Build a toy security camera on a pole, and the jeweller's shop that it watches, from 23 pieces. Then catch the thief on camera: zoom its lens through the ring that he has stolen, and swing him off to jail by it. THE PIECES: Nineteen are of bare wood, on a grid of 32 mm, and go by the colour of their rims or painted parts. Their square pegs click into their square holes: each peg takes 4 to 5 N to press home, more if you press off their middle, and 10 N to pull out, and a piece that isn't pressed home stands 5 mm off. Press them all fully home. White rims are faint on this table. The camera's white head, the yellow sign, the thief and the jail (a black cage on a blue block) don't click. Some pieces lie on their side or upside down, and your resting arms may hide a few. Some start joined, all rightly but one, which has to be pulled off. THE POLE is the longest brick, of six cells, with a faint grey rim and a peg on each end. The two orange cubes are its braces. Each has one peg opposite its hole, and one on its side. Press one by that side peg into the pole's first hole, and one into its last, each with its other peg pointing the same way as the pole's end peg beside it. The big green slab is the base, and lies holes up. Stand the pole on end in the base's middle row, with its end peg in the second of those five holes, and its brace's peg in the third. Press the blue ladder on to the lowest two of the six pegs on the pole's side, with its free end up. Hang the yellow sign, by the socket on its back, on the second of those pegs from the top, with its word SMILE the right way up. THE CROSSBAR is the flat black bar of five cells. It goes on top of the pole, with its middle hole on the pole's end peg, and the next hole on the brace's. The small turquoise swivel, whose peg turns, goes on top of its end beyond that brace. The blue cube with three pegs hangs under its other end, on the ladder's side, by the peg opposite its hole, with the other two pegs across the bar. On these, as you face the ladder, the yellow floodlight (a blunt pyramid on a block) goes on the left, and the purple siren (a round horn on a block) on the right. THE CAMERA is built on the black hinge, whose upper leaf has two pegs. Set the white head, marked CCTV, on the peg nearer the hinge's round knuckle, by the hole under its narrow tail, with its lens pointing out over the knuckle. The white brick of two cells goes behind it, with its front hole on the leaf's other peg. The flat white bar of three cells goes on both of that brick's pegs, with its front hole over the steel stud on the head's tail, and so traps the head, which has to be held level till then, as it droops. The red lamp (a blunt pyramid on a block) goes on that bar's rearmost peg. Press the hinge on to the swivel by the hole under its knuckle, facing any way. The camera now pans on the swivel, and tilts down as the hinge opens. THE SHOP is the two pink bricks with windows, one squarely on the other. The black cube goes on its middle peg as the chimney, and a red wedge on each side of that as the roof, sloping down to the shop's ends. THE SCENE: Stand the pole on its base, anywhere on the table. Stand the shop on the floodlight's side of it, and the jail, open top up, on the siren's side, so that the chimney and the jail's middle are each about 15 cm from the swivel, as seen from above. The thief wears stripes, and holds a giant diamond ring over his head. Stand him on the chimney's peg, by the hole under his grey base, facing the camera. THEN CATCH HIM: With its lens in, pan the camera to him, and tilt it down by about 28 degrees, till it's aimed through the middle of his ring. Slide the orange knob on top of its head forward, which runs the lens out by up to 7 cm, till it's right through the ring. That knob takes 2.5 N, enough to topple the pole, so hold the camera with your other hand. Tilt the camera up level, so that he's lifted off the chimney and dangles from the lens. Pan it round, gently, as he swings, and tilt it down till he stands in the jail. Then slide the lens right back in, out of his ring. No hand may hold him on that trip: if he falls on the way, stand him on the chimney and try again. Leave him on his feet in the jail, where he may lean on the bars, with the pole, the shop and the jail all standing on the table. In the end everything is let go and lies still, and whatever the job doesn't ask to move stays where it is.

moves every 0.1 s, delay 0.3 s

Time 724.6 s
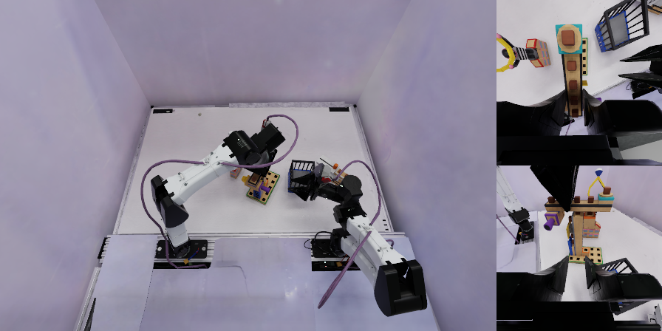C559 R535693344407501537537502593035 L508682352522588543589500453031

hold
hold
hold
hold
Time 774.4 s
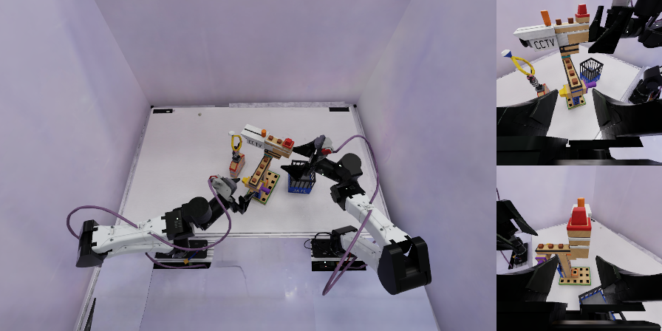C559 R530671360411491545544504590081 L496675334570502572572501430070

R492484512504504503500
R493484512504504503500
R491482512505504503500
R491482511505503502500
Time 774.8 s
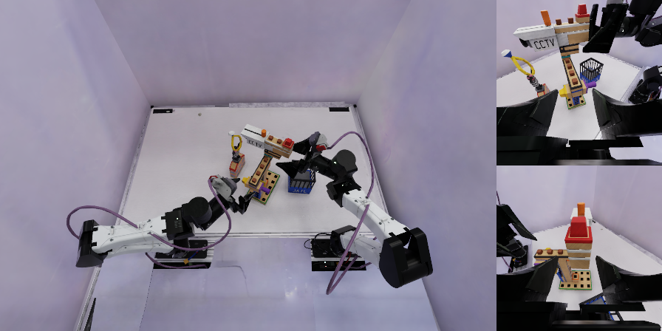C559 R526669362411491544544504590081 L496675334570502572572501430070

R491482510505504502500
R491482510505504502500
R493484509504504502500
R496486509504504502500
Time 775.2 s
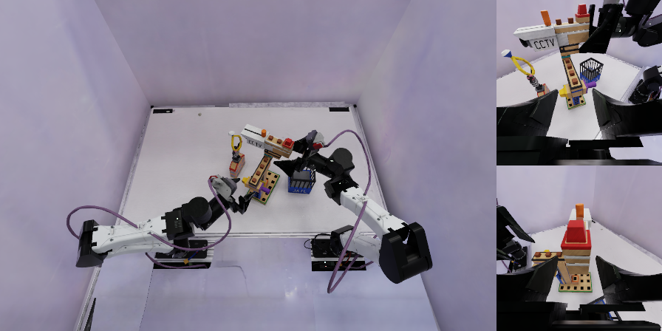C559 R524669363411490544544505590081 L496675334570502572572501430070

R498487508504504502500
R498487507504503502500
R498487507504503502500
R498487507504503502500
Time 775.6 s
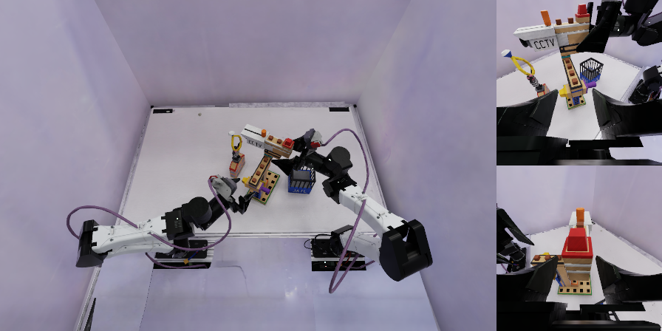C559 R522668364411490545545504589081 L496675334570502572572501430070

R498486506504503502500
R498485506504503502500
R498485506504503502500
R498486506504503502500
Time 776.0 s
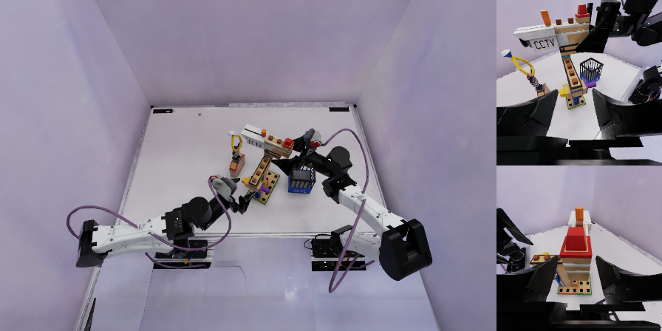C559 R522669364411490545545504589081 L496675334570502572572501430070

R498486506504503502500
R499486506504503502500
R499486506504503502500
R498486506504503502500
R498486506504503502500
R498486506504503502500
R499486506504503502500
R499486506504503502500
R499487505504502502500
R499490504503502502500
R498490504503502502500
R498490504503502502500
R498491504503502502500
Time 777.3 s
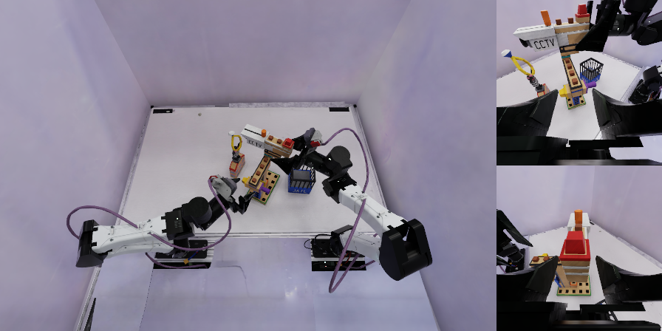C559 R522667365412490546546503589081 L496675334570502572572501430070

R499491503503502502500
R499491503503502502500
R499491503502502501500
R499491503
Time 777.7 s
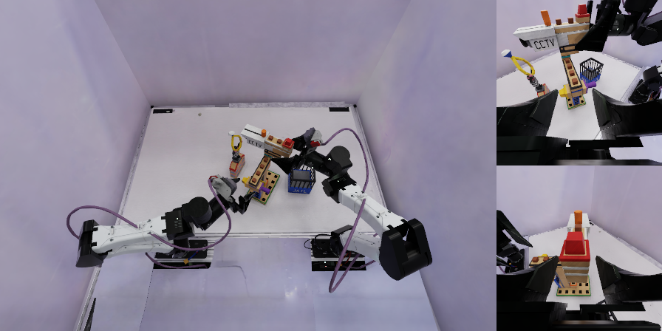C559 R522667365412489546546503589081 L496675334570502572572501430070

R499492503
R499492503
R499492502
R498492502
R499492503
R499492503
R500492503
R500492503
R500492503
R500493503
R500493503
R500493503
R500493503
R500493503
R500494503
R500496502
hold
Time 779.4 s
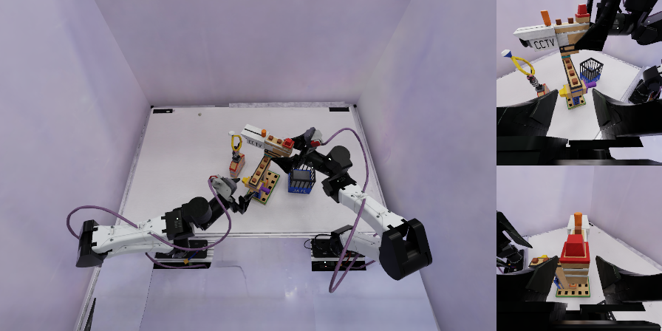C559 R522666365412488546546502589081 L496675334570502572572501430070

hold
hold
R499500500500500500460
R499500500500500500460
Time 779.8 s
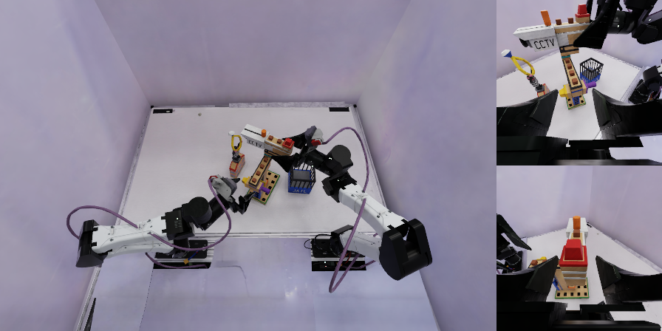C559 R522665366413487547547502588081 L496675334570502572572501430070

R499500500500500500460
R499501500500499500460
R499500500500499500461
R499501499499499500470
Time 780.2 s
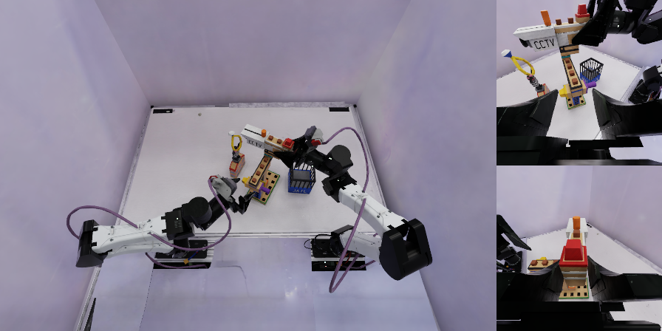C559 R522665366413487547547502588041 L496675334570502572572501430070

R499501499499499501470
R499501499499499501470
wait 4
R499516498494498494490
R499528497490497489490
R499531496490497488490
R499530496488497486490
R500529496487497485490
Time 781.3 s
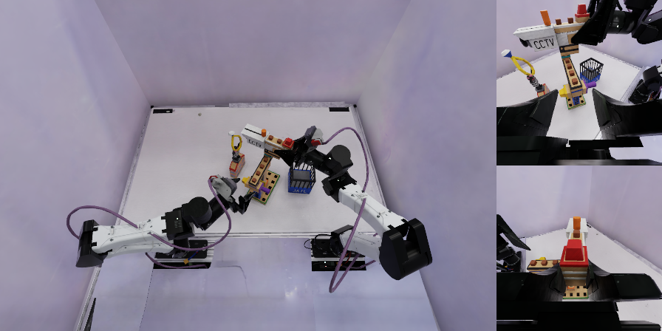C559 R522665366413488547548501588031 L496675334570502572572501430070

R500528496485498482490
R501528495485498481490
R501527496485498481490
R502527497485499481490
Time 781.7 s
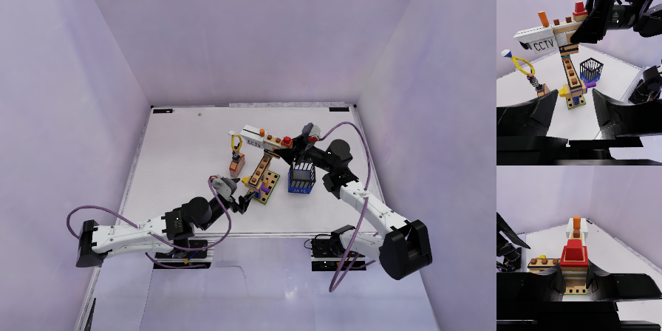C559 R521664367411495546546500589031 L496675334570502572572501430070

R502526497485499481490
R503526497486499480490
R504526496486499480490
R505525496487499480490
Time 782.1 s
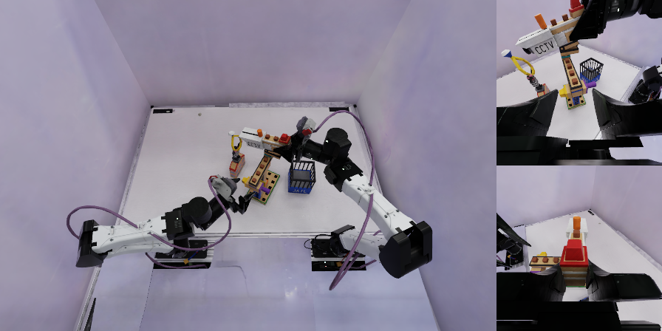C559 R521663367411507545545500589031 L496675334570502572572501430070

R505524495487499480490
R505524495487499480490
R505522495488499481490
R505520496490498482490
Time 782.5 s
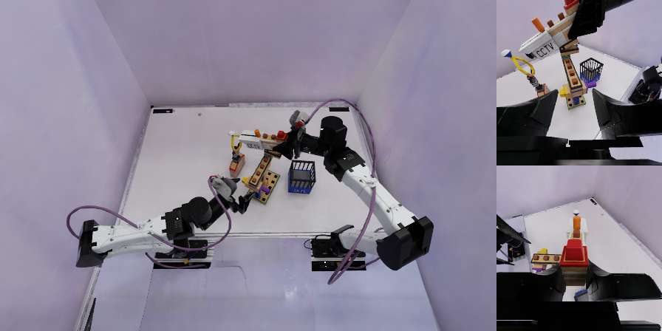C559 R519662368412521542543500590031 L496675334570502572572501430070

R502514497492498487490
R500509498494498491490
R501509497495499493490
R502510497496499495490
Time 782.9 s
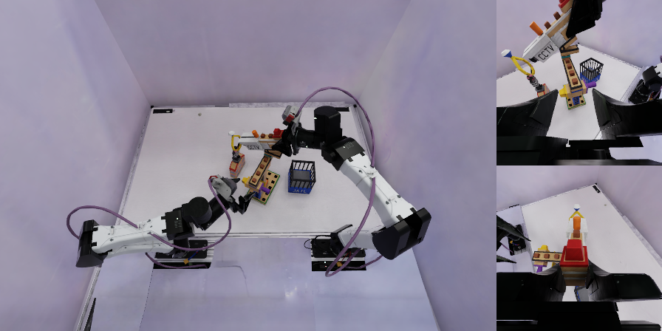C559 R518662368415536539541500591031 L496675334570502572572501430070

R503510497497499496490
R503510497498499496490
R503510497498499496490
R503510496498499496490
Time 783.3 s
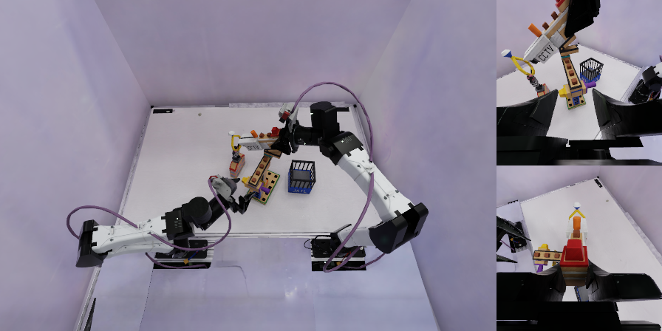C559 R517661369416540537541501591031 L496675334570502572572501430070

R503510497498499496490
R503510497497499496490
R503510497497499496490
R503510497497499496490
R503510497498499497490
R503510497498499497490
R503510497498499497490
R503510497498500497490
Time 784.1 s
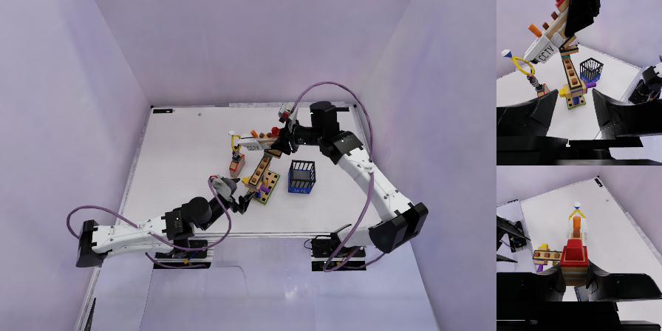C559 R517661369416540537541501591031 L496675334570502572572501430070

R503510497498500497490
R503510497498499497490
R503510497498499497490
R503510497498499497490
R503510497498499497490
R503510497498500497490
R503510497498500497490
R503510497497500497490
R503510497497500497490
R503510497497500497490
R503509497497500497490
R501507497499499500490 L502491506497499499460
R498505497500498502490 L504482512493498498460
R501508497 L506470520489496497460
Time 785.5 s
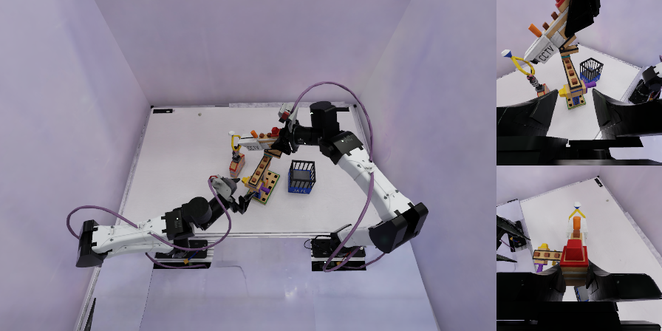C559 R518661369416540537541500591031 L496675334570502572572501430070

R503512497499499501490 L507461526486494495468
R504512497 L506473519487496496473
R503512496497499500490 L504478518485497496489
R503512496496499499490 L502482519483496497500
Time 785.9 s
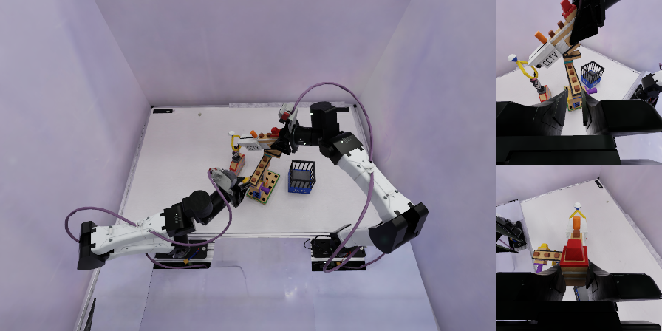C559 R517661369416539537540500592031 L497668338567503574574496433020

R503512496496499499490 L500479518486496496500
R503512496496499499490 L500475520484495494500
R503512496496499499490 L498479521482495494500
R503512496496499499490 L496477526480493494500
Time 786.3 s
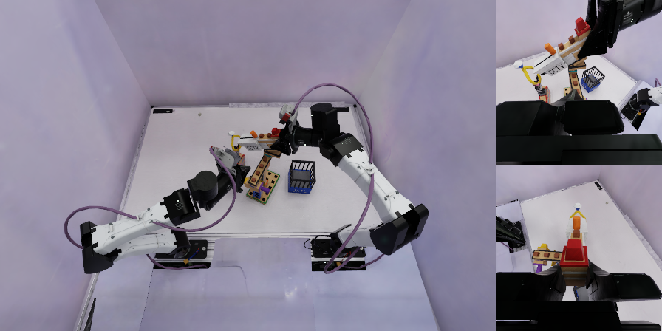C559 R517661369415538537540499592031 L499660346562511578578485439000

R503512496496499499490 L494477526480492493500
R502511496496499499490 L494483522481493493500
R502511497497500499490 L493488519481494493500
R501511497497500499490 L497495520484495494500
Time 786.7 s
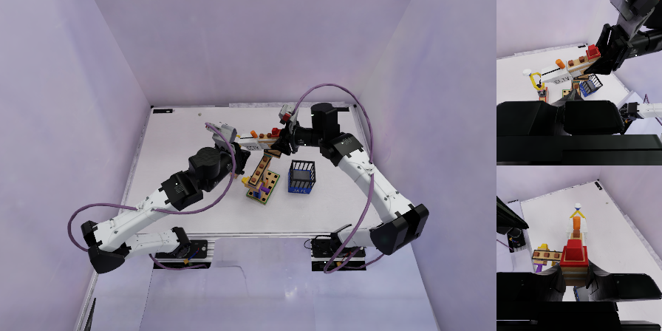C559 R517662369415538537540499592031 L498651355557518580581472449000

R501511497496500499490 L501499520486496495500
R502511497496500498490 L503502515490497496500
R501511497496500498490 L505504511493499497500
R501511497496500498490 L504502509496499497500
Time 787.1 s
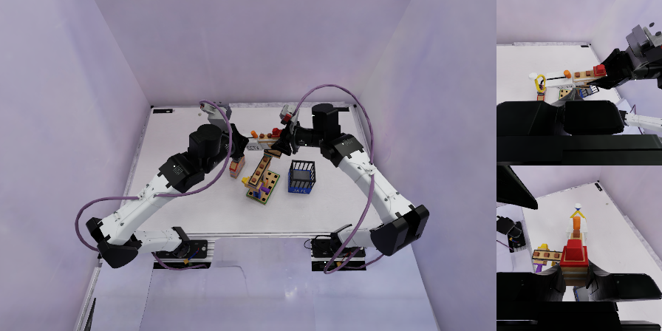C559 R518662368415537537539499592031 L497646362552526581583461460000

R501511497496500498490 L504498508498499497500
R502511497496500498490 L504497510499499497500
R502511498496500498490 L503494508500499497500
R502511498496500498490 L503493509501499497500
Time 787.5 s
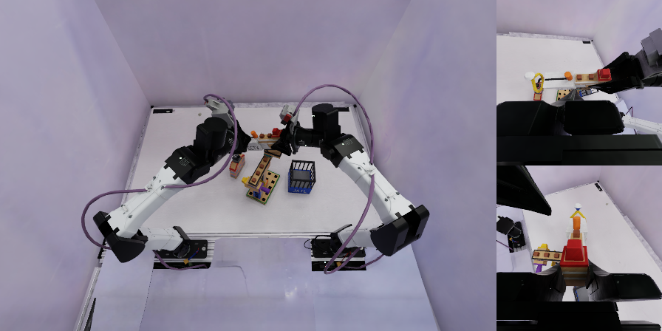C559 R518662368415537537539499592031 L499649366551533580583456465000

R501511497496500498490 L503491509502499496500
R501511497496500498490 L504491510502499496500
R501511497496500498490 L504490510502499496500
R502511497496500498490 L502490508502499496500
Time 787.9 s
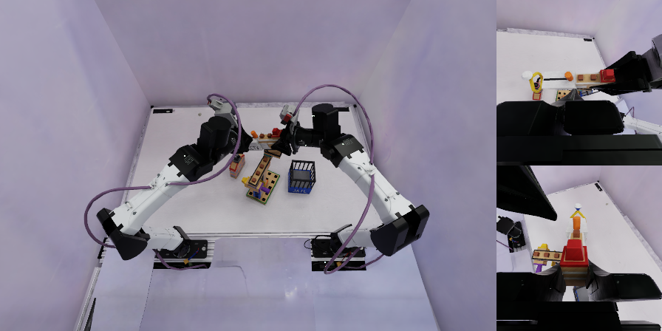C559 R518662368415537537539499592031 L500652367550535579583456467000

R502511498496500498490 L501489507503499496500
R502511498496500498490 L500487506503499496500
R501511497496500498490 L500487505503499496500
R501511497496500498490 L499488505503499496500
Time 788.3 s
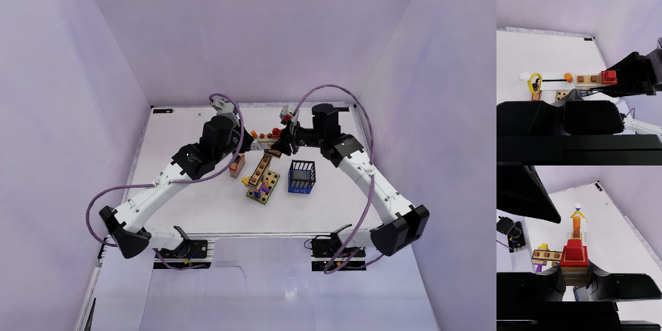C559 R518662368415537537539499592031 L501653369550536579583456467000

R501511497496500498490 L499488505502499496500
R502511498496500498490 L499488505502499496500
R502511498496500498490 L499489505502499497500
R502511497496500498490 L499489504502499497500
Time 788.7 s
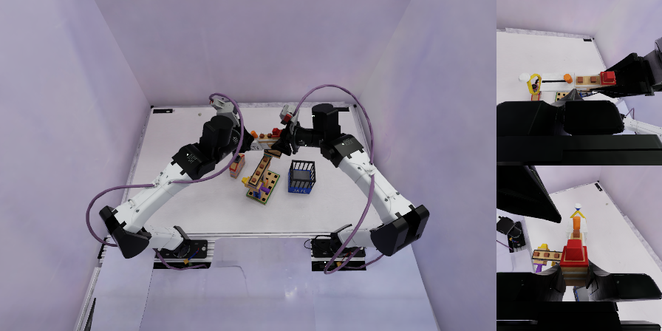C559 R518662368415537537539499592031 L501653369550535579583456467000

R501511497496500498490 L499489504502499497500
R501511497496500498490 L499489504502499497500
R501511497496500498490 L499489504502499497500
R502511498496500498490 L499489504502499497500
R502511498496500498490 L500490504502499497500
R502511497496500498490 L500491503502500497500
R501511497496500498490 L501495502
R501511497496500498490 L501497501
R501511497496500498490 L501498501
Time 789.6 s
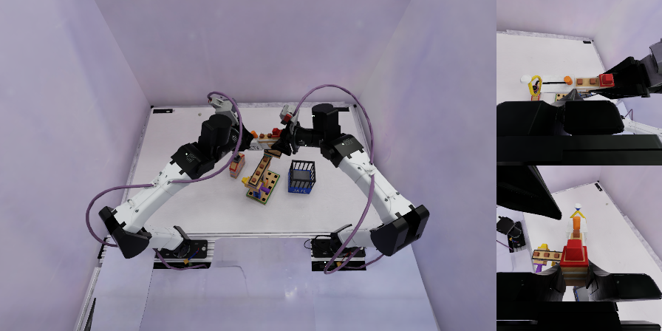C559 R518662368415537537539499592031 L501651369550534580583455467000

R502511498496500498490
R502511498496500498490
R502511497496500498490
R501511497496500498490 L504503507
R501511497496500498490 L508507512
R501511497496500498490 L508507511
R502511498496500498490 L509510512499499500500
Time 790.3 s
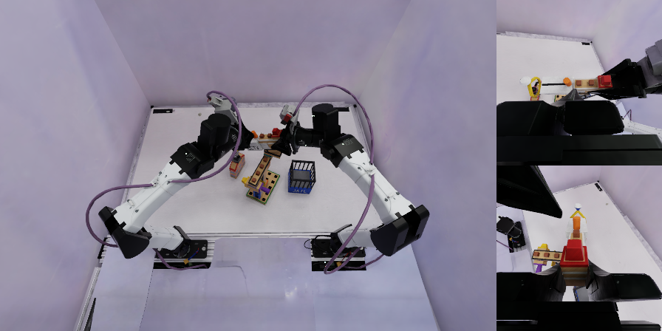C559 R518662368415537537539499592031 L501650370551532580582454466000

R502511498496500498490 L508508510
R502511497496500498490 L508506510500499498500
R501511497496500498490 L507505510
R501511497496500498490 L506504509
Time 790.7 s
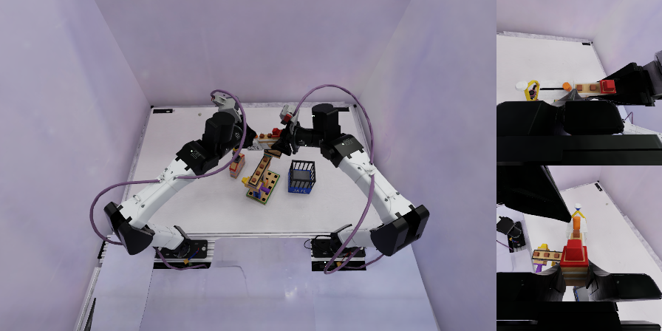C559 R518662368415537537539499592031 L503652373551533580582454467000

R501511497496500498490 L505506508
R502511498496500498490 L504506506
R502511498496500498490 L504506506
R502511497496500498490 L505507506
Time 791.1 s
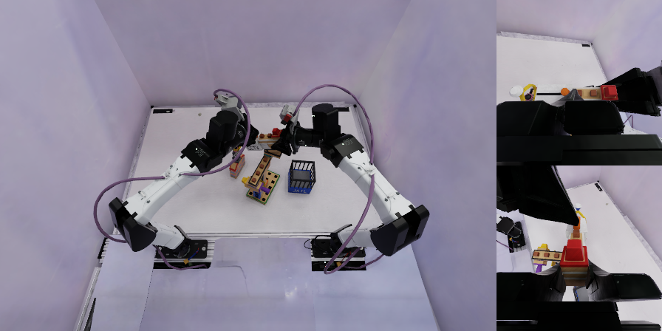C559 R518662368415537537539499592031 L505654376551532580582452467000

R501511497496500498490 L504506504
R501511497496500498490 L503505502
R501511497496500498490 L501503501
R502511498496500498490
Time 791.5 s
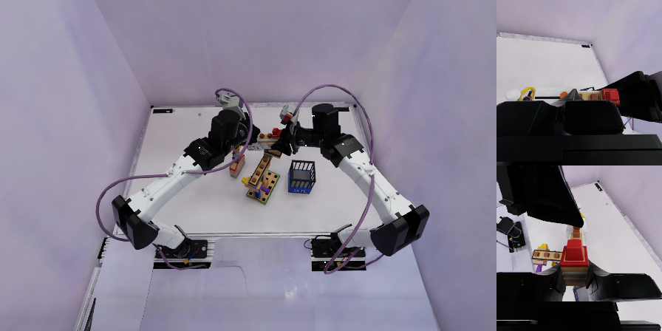C559 R518662368415537537539499592031 L506654378551531580581452467000

R502511498496500498490
R502511497496500498490 L500502500
R501511497496500498490 L500502500
R501511497496500498490 L500502500
R501511497496500498490 L500502500
R502511498496500498490 L500502500
R502511498496500498490 L500502500
R502511497496500498490 L500502500
R501511497496500498490 L500502500
R501511497496500498490 L500502500
R501511497496500498490 L500502500
R502511498496500498490 L500502500
R502511498496500498490
R502511497496500498490
R501511497496500498490
R501511497496500498490
R501511497496500498490
R502511498496500498490
R502511498496500498490
R502511497496500498490
R501511497496500498490
R504518496493501496490 L494507502499498502500
R507525495490502494490 L489513505498497504500
R508522495491502495490 L482519507497495506500
R508519496492502495490 L478524507496495507500
R507518496492502496490 L476527507496495507500
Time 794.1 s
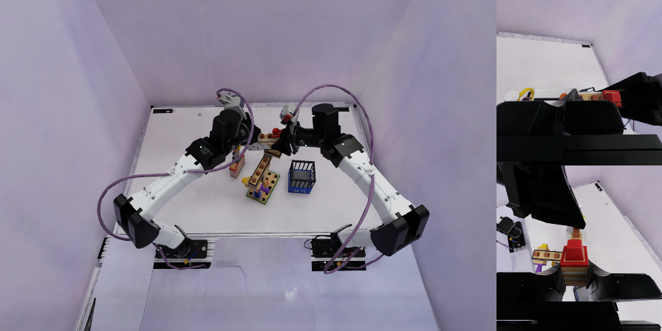C559 R518662368415537537539499592031 L507655379550532580582452468000

R506518496492502496490 L474529507496495507500
R506518496493502496490 L476526504497496506500
R506518496492502496490 L477522502498497505500
R507518495492502496490 L477520502499498505500
